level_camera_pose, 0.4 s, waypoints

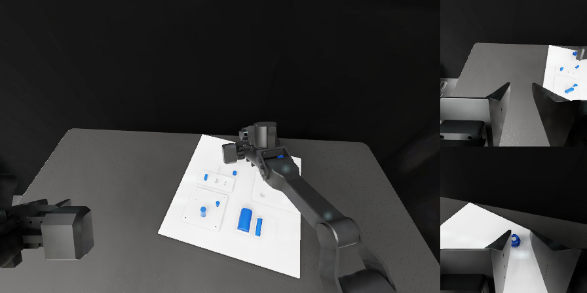R 116 527 434, -19 58 79, 97 0 23, 26. L -243 311 118, -3 65 76, 100 1 3, 32. Camera 581, 5 78 62, 100 -6 0
R529632358481558579597500523026 L439578279497565576600501503032

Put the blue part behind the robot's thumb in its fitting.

R558633346503577564600502493026 L439578279497566575600502503032
